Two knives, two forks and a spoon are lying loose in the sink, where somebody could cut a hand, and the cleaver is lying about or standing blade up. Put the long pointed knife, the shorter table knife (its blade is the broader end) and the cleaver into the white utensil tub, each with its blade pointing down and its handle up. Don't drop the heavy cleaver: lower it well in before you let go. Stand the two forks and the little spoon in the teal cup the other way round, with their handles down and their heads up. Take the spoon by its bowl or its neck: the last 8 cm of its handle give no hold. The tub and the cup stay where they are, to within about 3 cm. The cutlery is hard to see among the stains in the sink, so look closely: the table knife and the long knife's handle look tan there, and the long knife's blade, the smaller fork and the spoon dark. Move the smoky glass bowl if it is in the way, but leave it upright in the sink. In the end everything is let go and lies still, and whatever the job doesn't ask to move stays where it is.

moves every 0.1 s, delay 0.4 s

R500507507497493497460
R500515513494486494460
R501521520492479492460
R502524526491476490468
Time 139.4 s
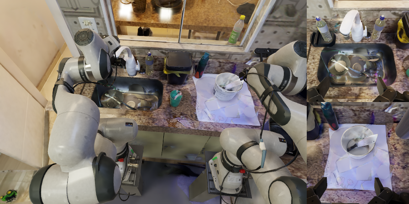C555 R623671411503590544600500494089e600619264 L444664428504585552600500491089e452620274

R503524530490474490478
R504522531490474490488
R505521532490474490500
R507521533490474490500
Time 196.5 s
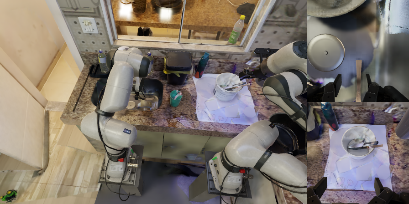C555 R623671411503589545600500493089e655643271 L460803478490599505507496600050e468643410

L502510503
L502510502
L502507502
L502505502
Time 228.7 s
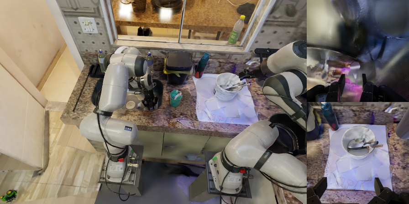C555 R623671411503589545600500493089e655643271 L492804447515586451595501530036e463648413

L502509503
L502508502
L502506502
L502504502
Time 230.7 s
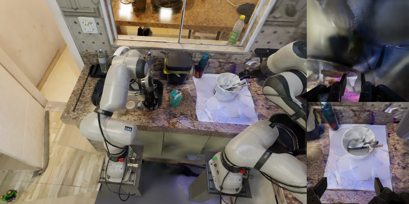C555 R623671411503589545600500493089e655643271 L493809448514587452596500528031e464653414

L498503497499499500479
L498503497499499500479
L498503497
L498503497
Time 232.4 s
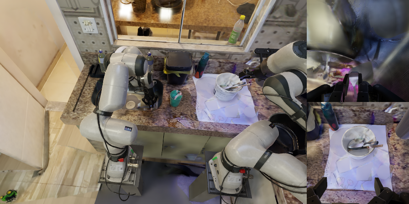C555 R623671411503589545600500493089e655643271 L492799451514587454596499528021e464646412

L502483492
L503483495
L503485497
L503490498
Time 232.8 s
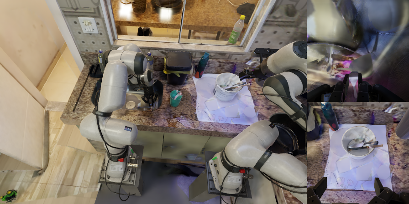C555 R623671411503589545600500493089e655643271 L491795449514587453596500528021e464641410

L502496499
L502501499
L501504499
L501504500
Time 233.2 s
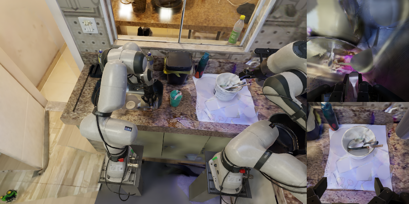C555 R623671411503589545600500493089e655643271 L492791448514587452596500529021e463639409

L501504502
L501504503
L501504503
L501504503
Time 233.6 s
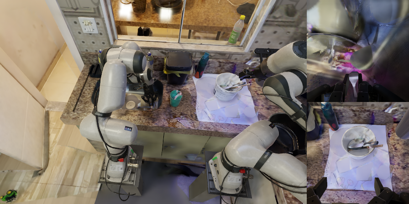C555 R623671411503589545600500493089e655643271 L492790447515586452596500529021e463637409

L501504503
L501503503
L501503504
L501502504
L501502503
L500501502
hold
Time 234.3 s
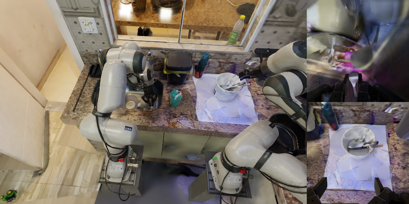C555 R623671411503589545600500493089e655643271 L492790447515586451596500530021e463638409

hold
hold
hold
L501486499504501502490
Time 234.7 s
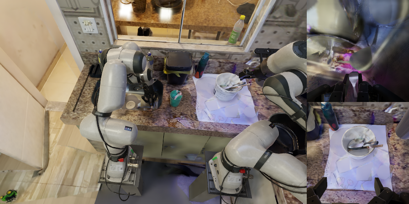C555 R623671411503589545600500493089e655643271 L492791448515586452596500530021e463638409

L503472498508501503490
L505448495514502506490
L506426488518503509490
L507410482522503510490
L500426479516503509490
L497425476517503509490
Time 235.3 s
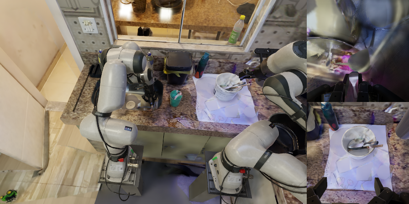C555 R623671411503589545600500493089e655643271 L493789450515588456595499530021e464635407

L497427476519503509490
L502424477522503510490
L513419476523503509490
L520416475524503508490
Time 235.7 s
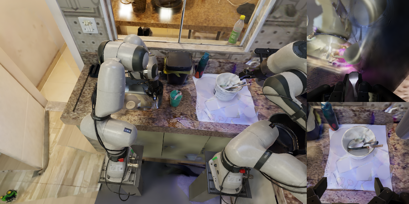C555 R623671411503589545600500493089e655643271 L499770451509595472596499528021e467618394

L526417476524503507490
L528420477524503506490
L531425479523503505490
L534429480523503504490
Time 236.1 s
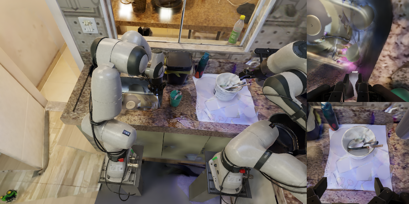C555 R623671411503589545600500493089e655643271 L505747448499600494597503525021e467603374

L537437480522503503490
L539443479522503503490
L537467481520502503490
L534490483519501503490
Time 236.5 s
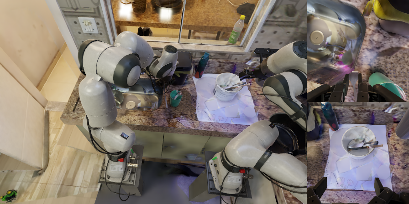C555 R623671411503589545600500493089e655643271 L517728445494599515598502522021e464595357

L520503488513500503490
L508523493507500502490
L498536498503499502490
L494546501
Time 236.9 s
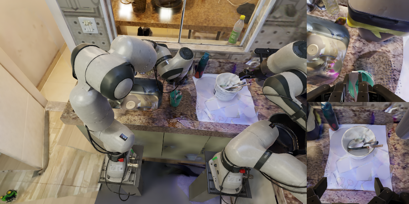C555 R623671411503589545600500493089e655643271 L532712441494593536598499518021e461593347

L495551501
L496550502
L497537502
L498531503
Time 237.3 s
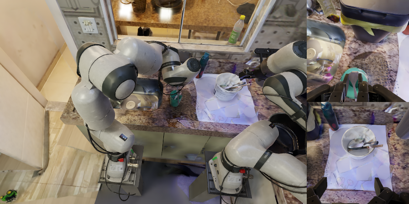C555 R623671411503589545600500493089e655643271 L536719438491590544598501518021e465594350

L500524505
L501520506
L501516506
L501514505
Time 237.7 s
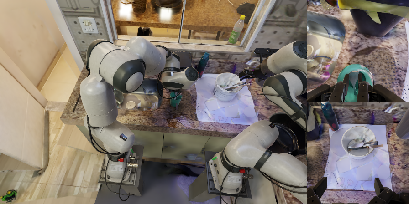C555 R623671411503589545600500493089e655643271 L535731437491590542598502518021e469596357

L501512505
L501510505
L501510505
L501508505
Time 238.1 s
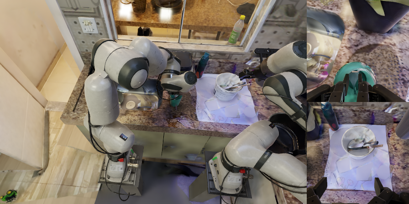C555 R623671411503589545600500493089e655643271 L535737437490590542598502518021e471598361

L501508504
L501508504
L501506504502501499514
L501504503502501499508
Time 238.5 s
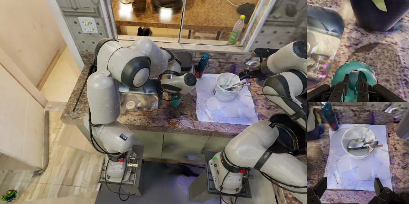C555 R623671411503589545600500493089e655643271 L535740438490590542598502519021e473599364

L501502503502501499508
L501500503
L500499503
L500499503
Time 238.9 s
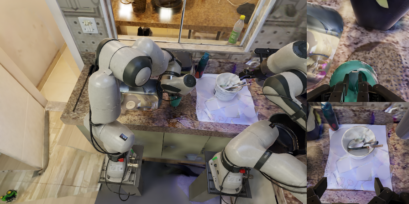C555 R623671411503589545600500493089e655643271 L535743438491590542598501519025e474600365

L500500502
hold
hold
hold
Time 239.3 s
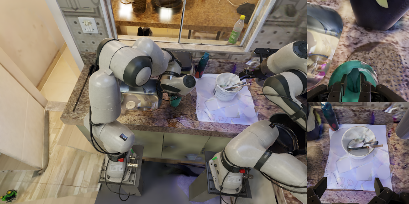C555 R623671411503589545600500493089e655643271 L535743438491590543598501518029e474600365

hold
hold
hold
hold
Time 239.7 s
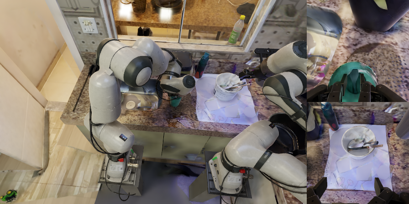C555 R623671411503589545600500493089e655643271 L535743439492589544598500518029e474600365

L501487495
L502474491
L497453488498501500500
L490435486497503501500
L470445493496507502500
L451463499495510503500
L440484503493511503500
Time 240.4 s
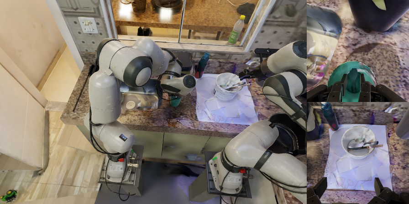C555 R623671411503589545600500493089e655643271 L536741438493590544598499518029e473600364

L439504505491511502500
L444515506491512501500
L450519506491512501500
L455523505492512500505
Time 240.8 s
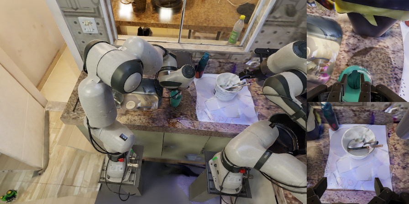C555 R623671411503589545600500493089e655643271 L533727439495591542599499512029e466595355

L458526505493512500505
L461529505493512500500
L462534505493512500500
L464536506493512499500
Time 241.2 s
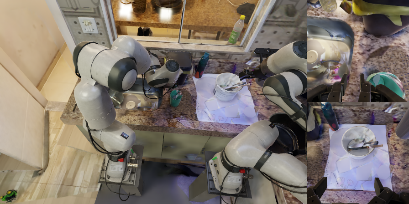C555 R623671411503589545600500493089e655643271 L516731443499594534600501501031e461594355

L465537506494512499500
L465538506495512499500
L465539505495512500500
L467538505495511500500
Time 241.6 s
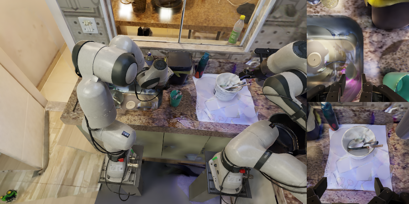C555 R623671411503589545600500493089e655643271 L506738445502595530600501492034e461595359

L468539505496511500500
L470539505496511499500
L472539507497511499500
L473540508497511499500
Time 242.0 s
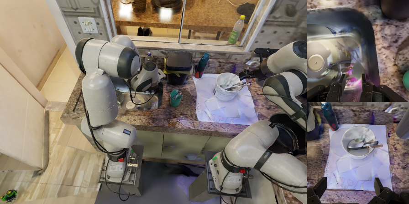C555 R623671411503589545600500493089e655643271 L495749448505597525598500481034e460599369

L473541509498511500500
L475541509498512500500
L474542509499512500500
L473543509499512500500
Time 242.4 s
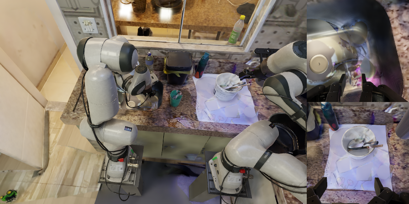C555 R623671411503589545600500493089e655643271 L484761449507598521596499471034e457604380

L471543509500511500500
L473541508500511500500
L476536507500510500500
L481531507501509500500
